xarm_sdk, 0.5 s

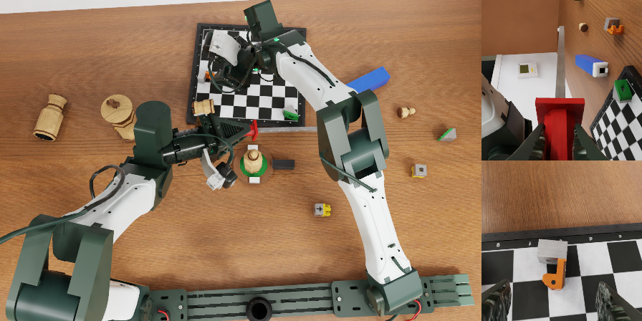R 526 68 62, 19 72 -66, 97 -23 2, 56. L 318 16 175, 29 -93 -22, -5 22 -97, 20. Camera 8 26 895, 33 0 -94, -5 -100 -1
right.set_servo_cartesian([526.1, 67.9, 61.6, 178.1, -48.3, 77.9])
right.set_gripper_position(512)
left.set_servo_cartesian([318.1, 16.5, 174.7, -102.9, 0.8, -162.7])
left.set_gripper_position(180)

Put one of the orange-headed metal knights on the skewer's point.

right.set_servo_cartesian([526.4, 75.9, 61.5, 180.4, -49.9, 75.9])
right.set_gripper_position(509)
left.set_servo_cartesian([318.1, 16.5, 174.7, -102.9, 0.7, -162.8])
left.set_gripper_position(0)
